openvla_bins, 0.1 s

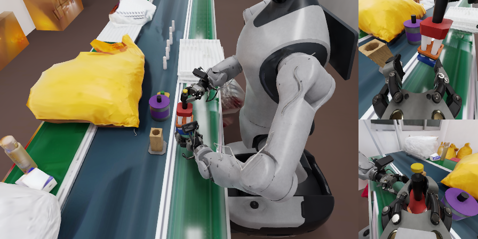R 24 -95 1065, -68 53 -51, -73 -49 47, 28. L 26 59 1070, -44 -51 74, 90 -32 31, 79. Camera 919, 0 -69 -73

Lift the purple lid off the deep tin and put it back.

128 129 128 128 128 128 1 128 128 128 128 128 128 168
